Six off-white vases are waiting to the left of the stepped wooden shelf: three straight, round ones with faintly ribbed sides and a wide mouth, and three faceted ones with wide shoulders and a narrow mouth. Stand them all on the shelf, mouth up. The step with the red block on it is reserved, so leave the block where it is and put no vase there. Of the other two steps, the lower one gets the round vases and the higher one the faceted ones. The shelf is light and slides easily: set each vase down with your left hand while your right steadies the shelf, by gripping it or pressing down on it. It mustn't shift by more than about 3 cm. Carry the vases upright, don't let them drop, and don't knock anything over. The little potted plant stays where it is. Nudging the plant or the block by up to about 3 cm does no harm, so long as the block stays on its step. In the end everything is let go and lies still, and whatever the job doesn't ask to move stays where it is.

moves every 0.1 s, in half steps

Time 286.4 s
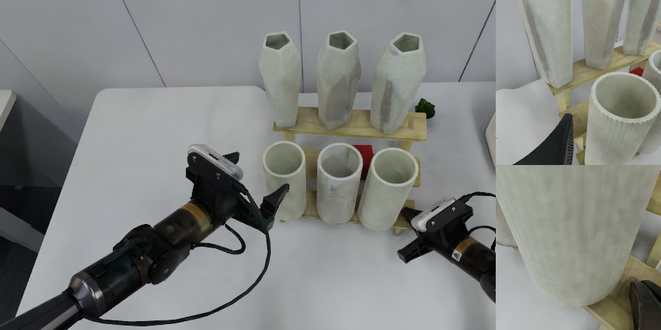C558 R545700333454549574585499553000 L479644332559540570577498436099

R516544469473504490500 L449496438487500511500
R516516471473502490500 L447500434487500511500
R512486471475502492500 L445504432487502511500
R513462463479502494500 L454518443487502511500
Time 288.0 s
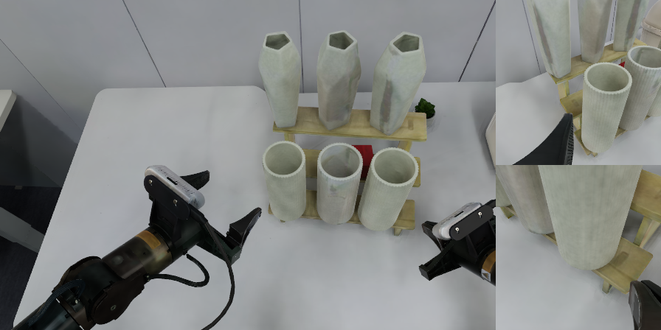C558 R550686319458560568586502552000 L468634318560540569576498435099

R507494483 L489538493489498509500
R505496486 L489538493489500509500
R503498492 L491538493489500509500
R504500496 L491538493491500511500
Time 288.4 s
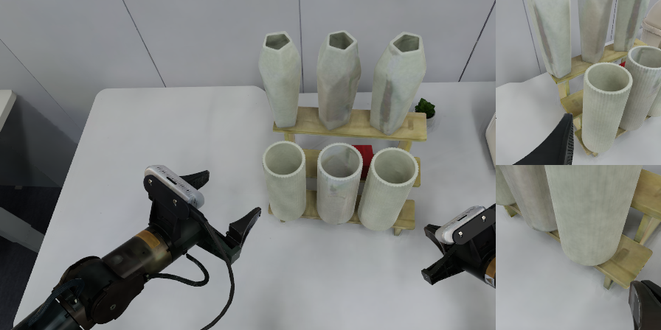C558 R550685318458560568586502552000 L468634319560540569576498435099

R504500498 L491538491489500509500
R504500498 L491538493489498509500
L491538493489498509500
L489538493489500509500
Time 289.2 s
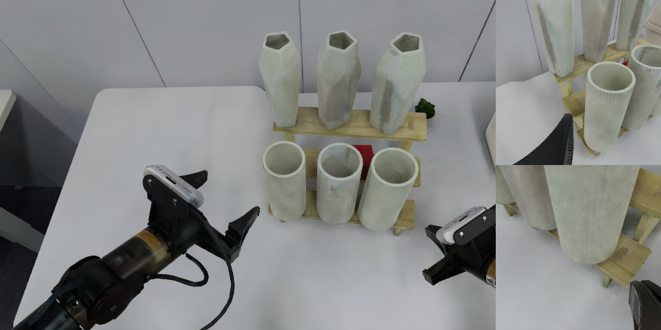C558 R551685317458561568586502552000 L468634319559541570577499436099

L493538490489500509500
L493538490489500509500
L493538490489500509500
L493538490489500509500
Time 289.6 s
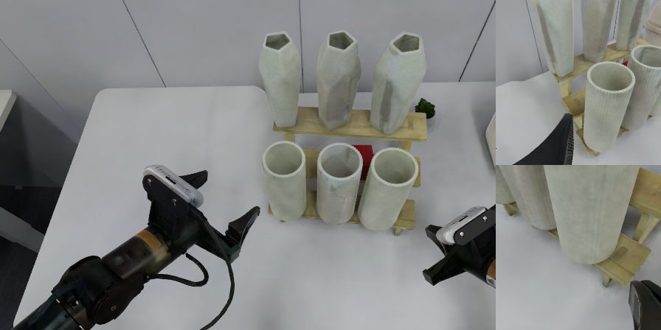C558 R551685317458561567586502552000 L468634319559541570577498436099

L493538490489500509500
L493538490491502509500
L493538490491502509500
L493538490491502509500
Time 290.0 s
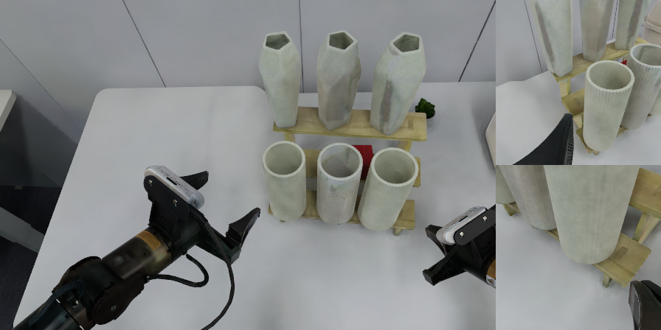C558 R551685317458561567586502552000 L468635319559541569577498436099

L493534492491500509500
L493534492491500509500
L491534493491500509500
L491534493491498509500
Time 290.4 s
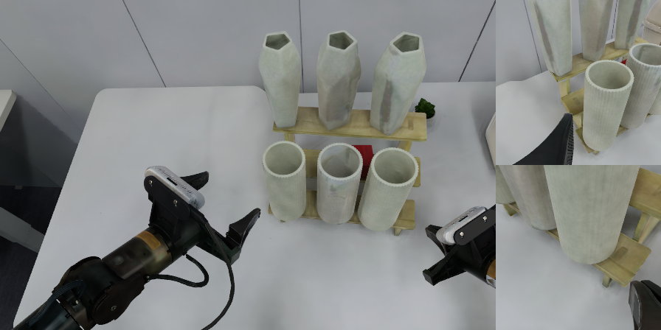C558 R551685317458561567586502552000 L468635319559541569577498436099

L491534493490498507500
L491534493490500507500
L493534492491500509500
L493534492491500509500
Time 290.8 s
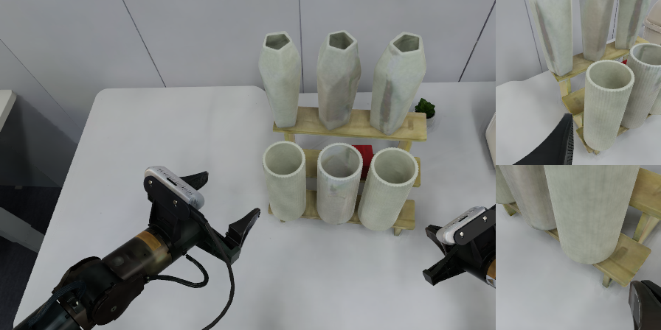C558 R551685317458561567586502552000 L468635319559541570577499436099

L493534492490500507500
L493534492490500507500
R500500500500500500540 L493534492491500509500
R500500500500500500540 L493534492491500509500
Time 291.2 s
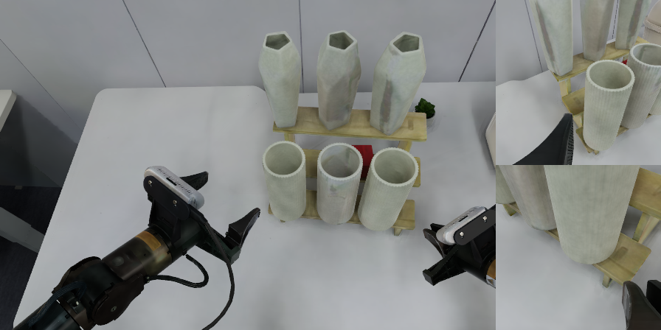C558 R551685317458561567586502552010 L468635319559541570577498436099

R500500500500500500540 L493534492491500509500
R500500500500500500540 L493534492491500509500
R500500500500500500540 L493534492490500507500
R500500500500500500540 L493534492490500507500
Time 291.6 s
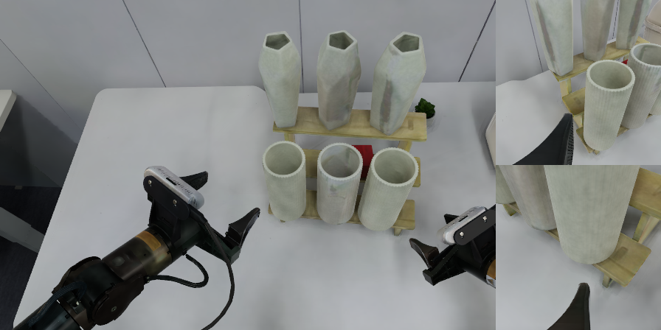C558 R551685317458561567586502552083 L468635319559541570577498436099

R500500500500500500523 L493534492491500509500
R500500500500500500508 L493534492491500509500
L493534492491500509500
L493534492490500507500
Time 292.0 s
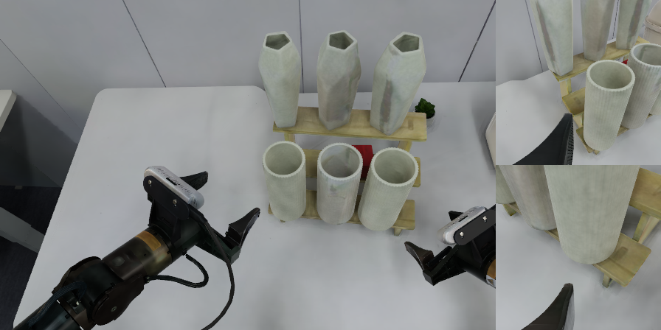C558 R551685317458561567586502552098 L468635319559541570577498436099

L493534492490500507500
L493534492491500509500
L493534492491500509500
L493534492491500509500
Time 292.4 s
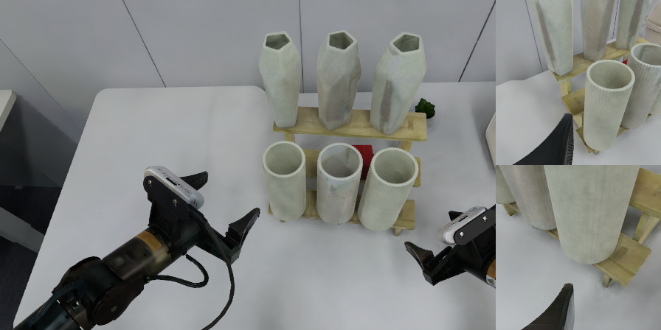C558 R551685317458561567586502552098 L468635319559541570577498436099

L493534492491500509500
L493534492491500509500
L493534492490500507500
L493534492490500507500
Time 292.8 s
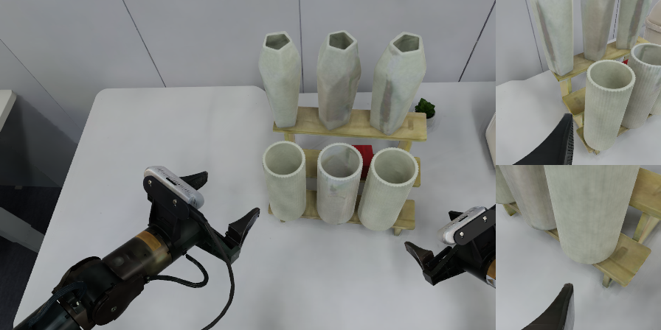C558 R551685317458561567586502552098 L468635319559541570577498436099

L493534492490500507500
L493534492491500509500
L493532492491500509500
L493534492491500509500
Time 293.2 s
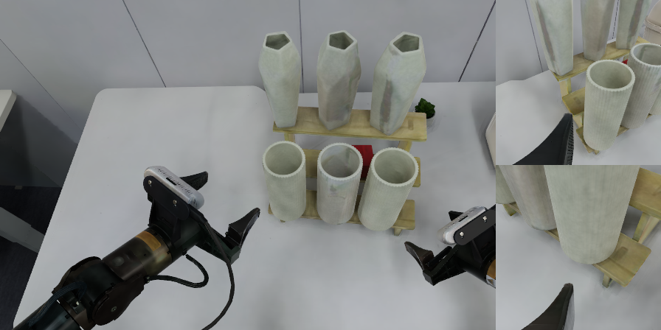C558 R551685317458561567586502552098 L468635319559541570577498436099

L493534492491500509500
L493534492490500507500
L493532492490500507500
L493534492491500509500
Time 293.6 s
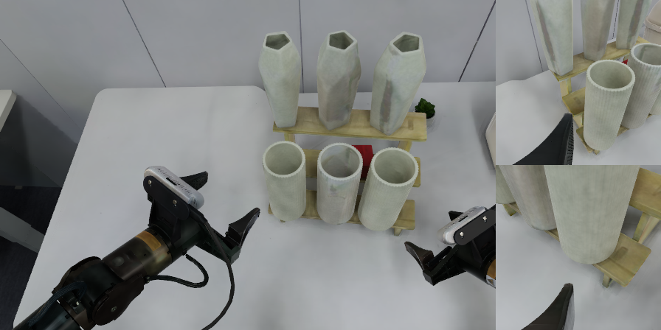C558 R551685317458561567586502552098 L468635319559541570577498436099

L493534492491500509500
L493534492491500509500
L493534492490500507500
L493532492490500507500
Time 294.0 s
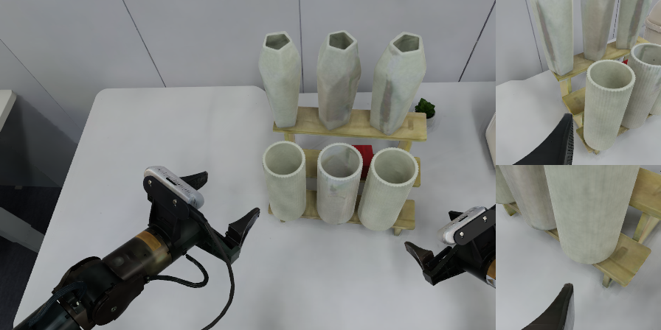C558 R551685317458561567586502552098 L468635319559541570577498436099

L493532492491500509500
L493534492491500509500
L493534492491500509500
L493532492491500509500
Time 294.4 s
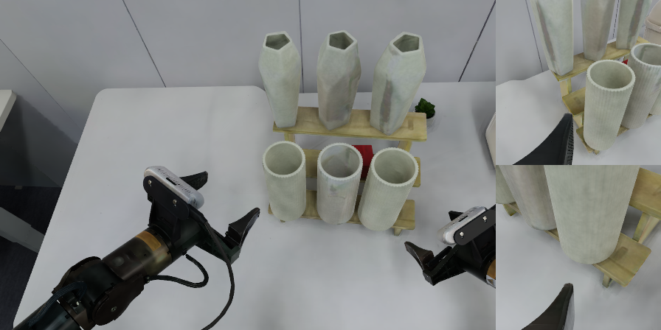C558 R551685317458561567586502552098 L468635319559541570577498436099

L493534492491500509500
L493534492490500507500
L495534492490500507500
L495534492491500509500
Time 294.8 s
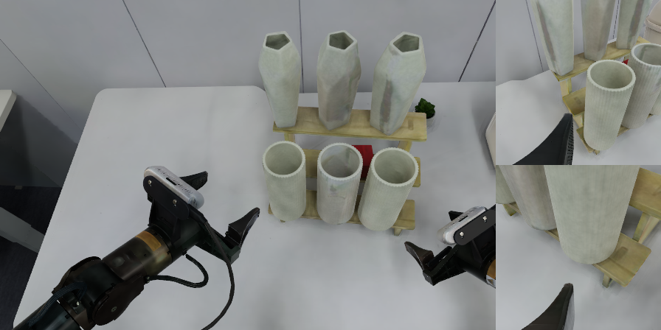C558 R551685317458561567586502552098 L468635319559541570577498436099

L493532492491500509500
L493532492491500509500
L493532492491500509500
L495534492490500507500
L493534492490500507500
L493534492491502509500
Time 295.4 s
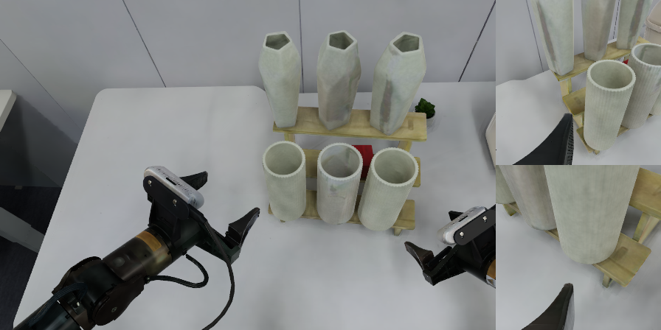C558 R551685317458561567586502552098 L468635319559541570577498436099

L493534492491502509500
L493534492491500509500
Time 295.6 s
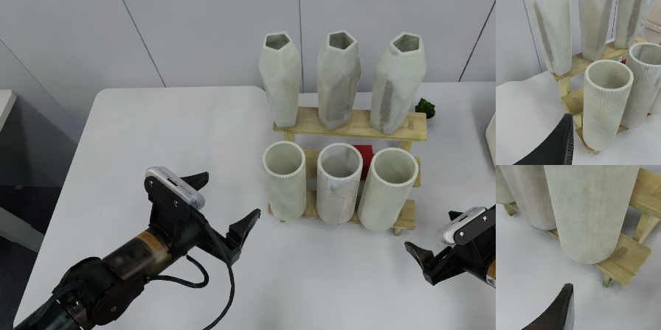C558 R551685317458561567586502552098 L468635318559541569576499436099

done
